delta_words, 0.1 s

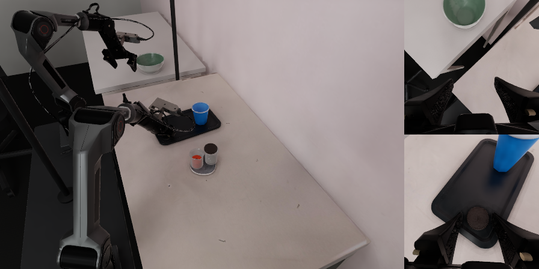R -139 679 735, 32 81 49, 84 0 -54, 61. L -340 558 1029, 10 95 30, 95 0 -31, 94. Camera 702, 0 69 73, 100 0 0

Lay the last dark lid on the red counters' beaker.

R right 4 down 11 near 4 cw 1 open 1 L right 0 tipaway 0 open 1
